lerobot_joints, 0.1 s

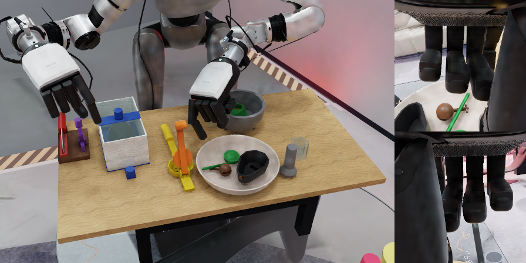R joints -25 -49 -75 18 3 -67 69, 209 -294 360, 15 39 -91, 91 31 29, 45, tips 6 83 207, -10 179 199, -14 78 131, -32 79 122, -51 87 115. L joints -67 51 -82 -39 87 42 -33, 186 -17 247, -11 -3 -99, -45 89 2, 43, tips -55 -88 194, -71 -180 185, -50 -79 119, -66 -78 108, -83 -83 96. Camera 949 -281 874, -76 22 -62, 28 96 0
{"right_j1.pos": -25.3, "right_j2.pos": -48.8, "right_j3.pos": -75.4, "right_j4.pos": 17.7, "right_j5.pos": 2.5, "right_j6.pos": -66.8, "right_j7.pos": 69.0, "right_grip.pos": 43, "right_thumb_x.pos": 5.9, "right_thumb_y.pos": 83.2, "right_thumb_z.pos": 206.7, "right_index_x.pos": -10.0, "right_index_y.pos": 178.8, "right_index_z.pos": 199.0, "right_middle_x.pos": -14.3, "right_middle_y.pos": 78.3, "right_middle_z.pos": 130.8, "right_ring_x.pos": -31.7, "right_ring_y.pos": 79.4, "right_ring_z.pos": 121.8, "right_little_x.pos": -51.5, "right_little_y.pos": 87.1, "right_little_z.pos": 115.3, "left_j1.pos": -67.3, "left_j2.pos": 50.6, "left_j3.pos": -81.8, "left_j4.pos": -38.8, "left_j5.pos": 86.7, "left_j6.pos": 41.9, "left_j7.pos": -32.8, "left_grip.pos": 41, "left_thumb_x.pos": -54.8, "left_thumb_y.pos": -88.0, "left_thumb_z.pos": 193.6, "left_index_x.pos": -71.0, "left_index_y.pos": -180.3, "left_index_z.pos": 184.8, "left_middle_x.pos": -49.7, "left_middle_y.pos": -79.3, "left_middle_z.pos": 119.1, "left_ring_x.pos": -65.6, "left_ring_y.pos": -78.5, "left_ring_z.pos": 108.1, "left_little_x.pos": -83.2, "left_little_y.pos": -83.2, "left_little_z.pos": 95.7}

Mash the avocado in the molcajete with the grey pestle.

{"right_j1.pos": -25.3, "right_j2.pos": -48.8, "right_j3.pos": -75.4, "right_j4.pos": 17.7, "right_j5.pos": 2.5, "right_j6.pos": -66.8, "right_j7.pos": 69.0, "right_grip.pos": 51, "right_thumb_x.pos": 5.8, "right_thumb_y.pos": 83.8, "right_thumb_z.pos": 206.9, "right_index_x.pos": -10.0, "right_index_y.pos": 178.0, "right_index_z.pos": 199.1, "right_middle_x.pos": -14.3, "right_middle_y.pos": 78.3, "right_middle_z.pos": 130.7, "right_ring_x.pos": -31.7, "right_ring_y.pos": 79.4, "right_ring_z.pos": 121.8, "right_little_x.pos": -51.5, "right_little_y.pos": 87.1, "right_little_z.pos": 115.3, "left_j1.pos": -65.4, "left_j2.pos": 52.8, "left_j3.pos": -78.8, "left_j4.pos": -41.4, "left_j5.pos": 89.1, "left_j6.pos": 47.4, "left_j7.pos": -37.9, "left_grip.pos": 55, "left_thumb_x.pos": -54.2, "left_thumb_y.pos": -85.4, "left_thumb_z.pos": 192.9, "left_index_x.pos": -71.1, "left_index_y.pos": -183.1, "left_index_z.pos": 184.5, "left_middle_x.pos": -49.7, "left_middle_y.pos": -79.3, "left_middle_z.pos": 119.0, "left_ring_x.pos": -65.6, "left_ring_y.pos": -78.4, "left_ring_z.pos": 108.0, "left_little_x.pos": -83.2, "left_little_y.pos": -83.2, "left_little_z.pos": 95.7}
